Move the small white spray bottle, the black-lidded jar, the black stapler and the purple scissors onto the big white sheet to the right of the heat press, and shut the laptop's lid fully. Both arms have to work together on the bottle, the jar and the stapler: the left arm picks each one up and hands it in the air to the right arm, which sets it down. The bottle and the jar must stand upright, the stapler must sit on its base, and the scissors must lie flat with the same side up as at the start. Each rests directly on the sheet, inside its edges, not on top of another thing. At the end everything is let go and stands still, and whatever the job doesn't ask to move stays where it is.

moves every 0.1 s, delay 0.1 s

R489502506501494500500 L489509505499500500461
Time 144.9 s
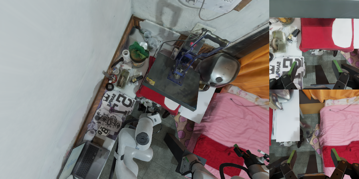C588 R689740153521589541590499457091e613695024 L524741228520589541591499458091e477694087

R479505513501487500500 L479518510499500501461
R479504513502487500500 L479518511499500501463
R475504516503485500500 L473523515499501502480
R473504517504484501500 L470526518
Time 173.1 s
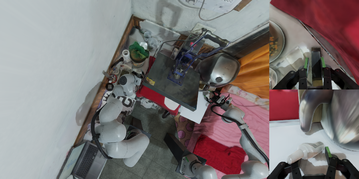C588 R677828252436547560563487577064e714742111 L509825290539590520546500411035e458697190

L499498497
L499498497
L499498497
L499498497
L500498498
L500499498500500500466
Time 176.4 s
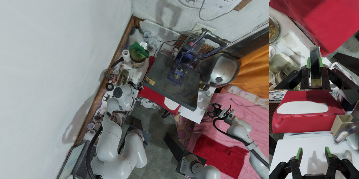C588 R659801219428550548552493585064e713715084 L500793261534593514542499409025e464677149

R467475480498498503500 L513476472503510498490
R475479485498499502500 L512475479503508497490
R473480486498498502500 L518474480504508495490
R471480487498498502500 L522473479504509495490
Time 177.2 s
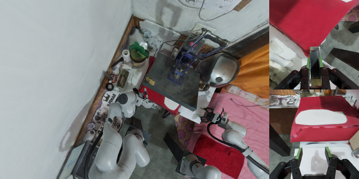C588 R637794209424551540545497589063e710710082 L510790244535594507525498403025e461678136

R464479492499498502487 L530476477504509496490
R472481496 L524477483504507496490
R470482498499499502500 L524477483504507496490
R466482499499498502500 L525477482504507496490
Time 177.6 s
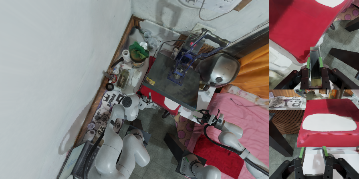C588 R627791205422551536541498591050e709708083 L518789237536593504517497402025e458680132

R459481500499497502500 L529477479504508496490
R467483503 L524478485504507496490
R466483504499498501500 L525478484504507496490
R464483504499498501500 L526478483504508496490
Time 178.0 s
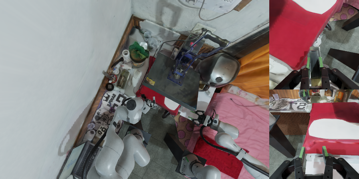C588 R615788203420551532536498593050e708707086 L526789230537593501509497400025e456682130

R459482503499498501500e495497521 L531478480504509496490
R467484504e496498517 L527478485503507496490
R465484505499498501500 L529478485503507496490
R464483505500498501500 L532478484503508496490
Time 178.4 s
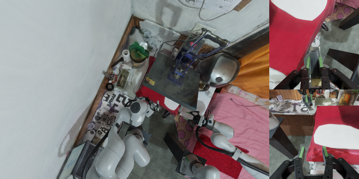C588 R604786202419551528533499594050e706706092 L533788223538593498501498400025e455683128

R459482506500497501500 L536477481503509496490
R467483507 L530478486503507496490
R464484507499498501500 L531478485502507495490
R463483508499498502500 L533477484502508494490
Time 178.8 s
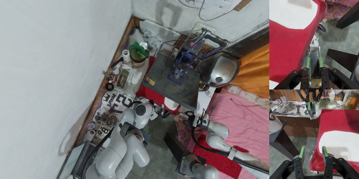C588 R592784201418551525528499596050e704705099 L541788217537593496493498400025e453684130

R462482510499498502500 L535477483502508494490
R466482512500498502500 L533477485502507494490
R470483514 L531477487501505494490
R476483514499499502500 L527477491501504494490
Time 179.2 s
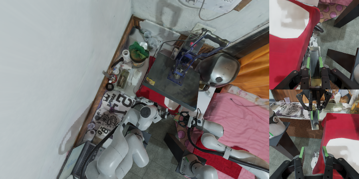C588 R581783200417551521524499597050e702705106 L548788211536593492484498401025e452684132

R480484514 L524477493501503493490e483513504
R484485514 L522477495501503493490e483513503
R486486514 L520478496502502493490
R488487514499501502500 L519478498502502493490
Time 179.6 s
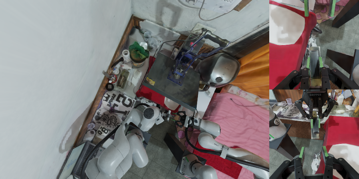C588 R576782200416551519522499598050e699704110 L552788208536593491480498402025e451684134

R488487514 L518478498502501493490
R489487514 L517478499501501494490
R489487514499501502500 L517478499501501494490
R491488514 L516478500501501494490
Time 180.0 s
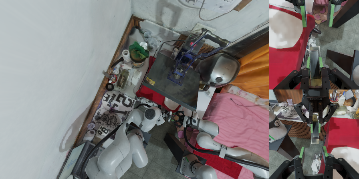C588 R572781200416551518521499598050e698704112 L554788207536593490478498402025e451685135

R494488514 L515478501501500494490
R497489514 L513478502501499494490
R498490514499502502500 L512478503501499494490
R499490514499502502500 L511478504502499494490
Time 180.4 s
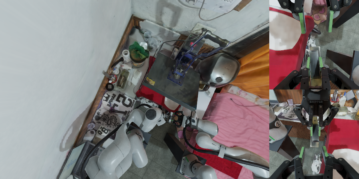C588 R571781200416551518520499598050e697704113 L555788206536593489478498403025e451685136

R499490514499502502500 L511478504502499494490
R498491512 L511478504502499494490
R498493507 L509480503501499494490
R498496502 L506485503500500496490
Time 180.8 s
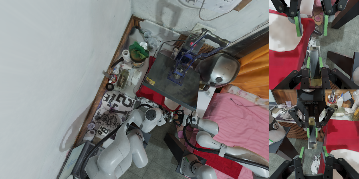C588 R571779204416550520522499597050e697704114 L557785206539591491478500402025e449686135

R499498499 L503491502
R500499498 L500497501
R501499498
R501499498 L498502500
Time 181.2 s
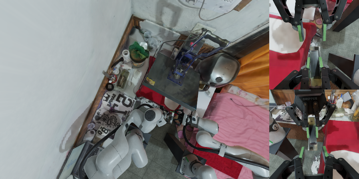C588 R571779204415550519522500598050e697704114 L558782207542590491478501402025e447688135

L498503501
L499503501
L499503502
L499503502
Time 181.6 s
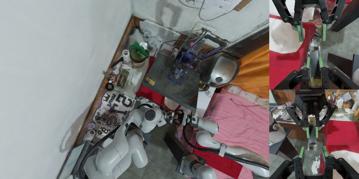C588 R571779204415550519522500598050e697704114 L558782206542590490478500402025e447688135

L499502502
L499502502
L499502502
L499502501
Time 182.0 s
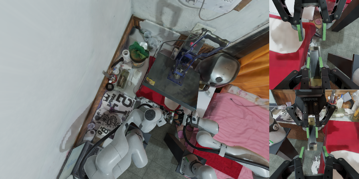C588 R571778204415550519522500598050e697704114 L557782207542590490478500402025e447687135

L499502501
hold
hold
hold
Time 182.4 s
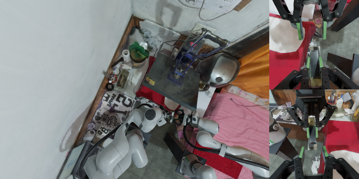C588 R571778204415550519522500598050e697704114 L557782207541591490478499402025e448687136

hold
hold
hold
hold
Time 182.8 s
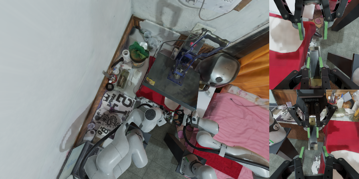C588 R571778204415550519522500598050e697704113 L557782207541591490478499402024e448687136

hold
R515500496500501500512
R529501492500501500512
R534501490500501500512
R541501489
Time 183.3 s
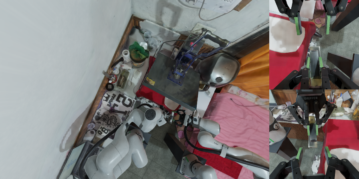C588 R577779202416550520524502597062e699704109 L557782207541591490478499402025e448687136

R543501488
R545501489502500500500
R532501492503500500500
R532501494503500500500
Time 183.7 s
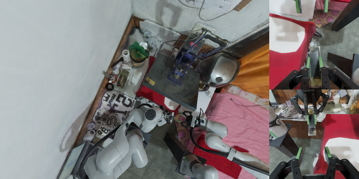C588 R590779199416550521526503596062e703703098 L557782207541591490478499402024e448687136

R534501495504500500500
R539501496504501501500
R531500497504500501500
R533500498504501502500
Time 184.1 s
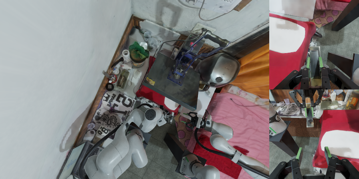C588 R601781198417551524529503596062e705703089 L557782207541591490478500402024e448687136

R534500501504502502500
R539500503504502503500
R530499502504501503500
R533501505504502503500
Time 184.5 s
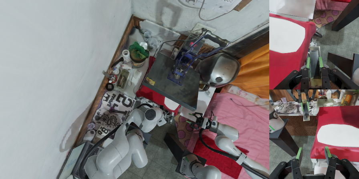C588 R612782198418551527533503594062e706703081 L557782207541591490478500402024e448687136

R535502509505503504500
R540503512505504504500e517528481
R531501511505503504500
R532499513505504506500
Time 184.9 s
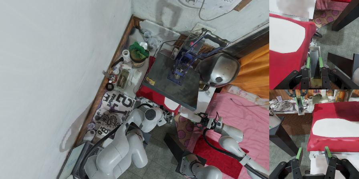C588 R624784199421552532539502592062e706704076 L557782207541591490478500402024e448687136

R533499516505505507500
R538500519506506507500
R529499517506504506500
R530500518506504506500
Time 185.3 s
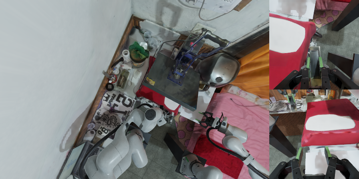C588 R635786202422550539546502589062e708706072 L557782207541591490478500402024e448687136

R531502521506505506500
R537504525506507506500
R528503521506505506500
R528504523507506506500
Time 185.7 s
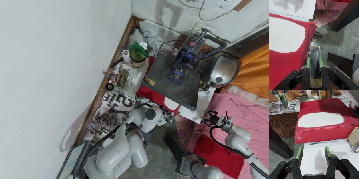C588 R645787206425548545553503585062e709709071 L557782207541591490478500402024e448687135

R530506526507507506500
R535508530507509505500
R526507526507507505500
R525509528507507505500
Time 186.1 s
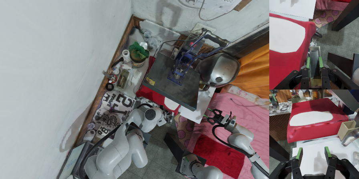C588 R656789211428546552560502580062e711713070 L557782207541591490478500402024e448687135

R526512531507507505500
R530516535507508505500
R522514530506506505500
R522517531506506505500
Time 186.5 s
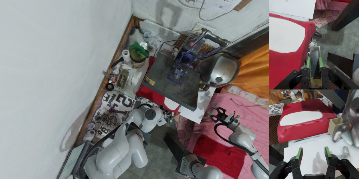C588 R665791216432543559566502575062e713717071 L557782207541591490478500402024e448687135

R523520533506507504500
R528524536506508504500
R520521530506506504500e515546515
R519524531506505504500e515549516
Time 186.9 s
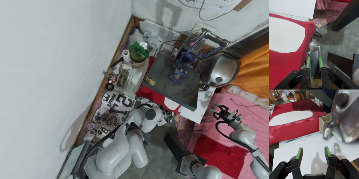C588 R674795222436541565572502569062e716723074 L557782207541591490478500402024e448687135

R520528533506505503500
R524533536506506503500
R516530531505505503500
R513535531505504502500
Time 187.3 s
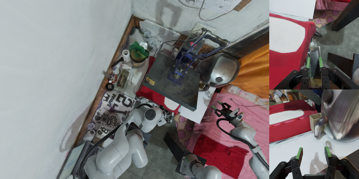C588 R682800228440539570576502565062e718729077 L557782207541591490478500402024e448687135

R511538531505503502500
R511540531504503501500
R509539529504503501500
R505538526504502501500
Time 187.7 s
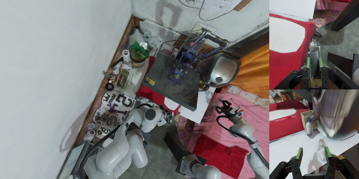C588 R688806234442537573579502561062e719736081 L557782207541591490478500402024e448687135

R500535523504501500500
R498533519503500500500
R496531517
R496529515
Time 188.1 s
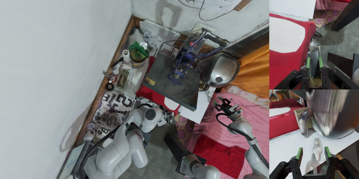C588 R690811238443536574580502560062e720741085 L557782207541591490478500402024e448687135

R495528513
R494528512
R493529511
R492528510
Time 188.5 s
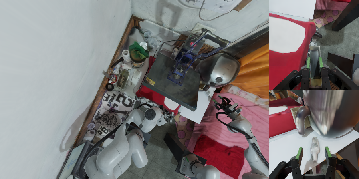C588 R691813240444536575580502559062e720743087 L557782207541591490478500402024e448687135

R491525509
R490523507502498500500e499520511
R490522506502498500500
R490521505
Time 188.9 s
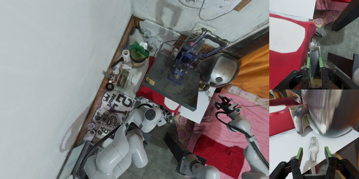C588 R692814241444536575580501559062e720745088 L557782207541591490478500402024e448687135

R490520505
R490517505
R493512505
R497506503
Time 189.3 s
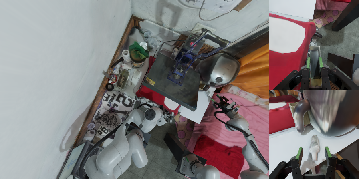C588 R689819242443535574579501561062e720747090 L557782207541591490478500402024e448687135

R500501501
R502498499
R501496498
R501496498
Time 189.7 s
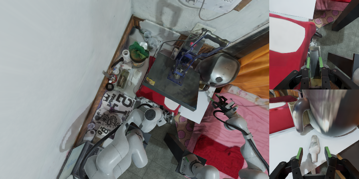C588 R689820243443534575580501560062e719750091 L557782207541591490478500402024e448687135

R500496497
R500496497
R500497497
R500498497
R500499496
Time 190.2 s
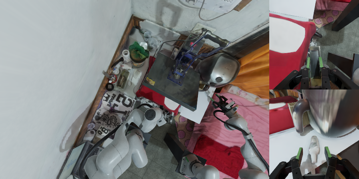C588 R689819244443533575580501560062e719750091 L557782207541591490478500402024e448687135

R499499496
R499500496
R498500497
R498500497
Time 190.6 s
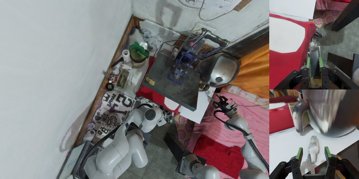C588 R690819243443534575580500561062e720749090 L557782207541591490478500402024e448687135

R498501498
hold
hold
hold
